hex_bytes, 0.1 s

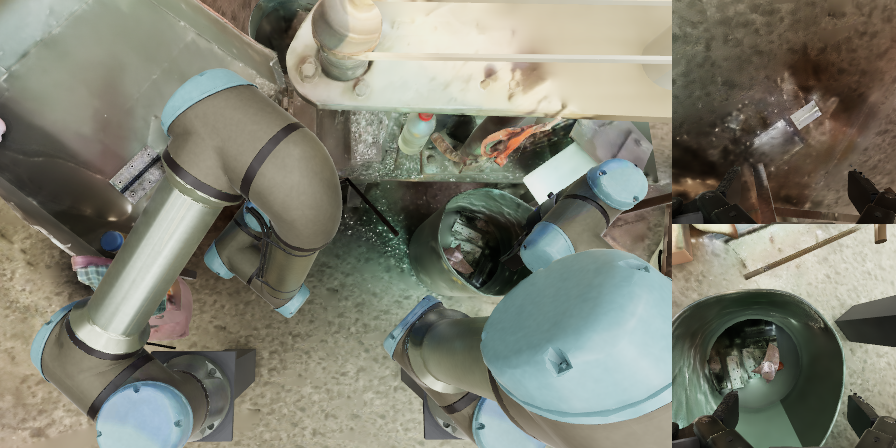R 393 888 131, -7 99 -15, -63 -16 -76, 87. L -173 1114 299, -16 92 37, -95 -25 20, 86. Camera 1351, 2 98 19, 100 -2 0

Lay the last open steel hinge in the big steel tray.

80080080080080080000281C8529587BD8006D6038
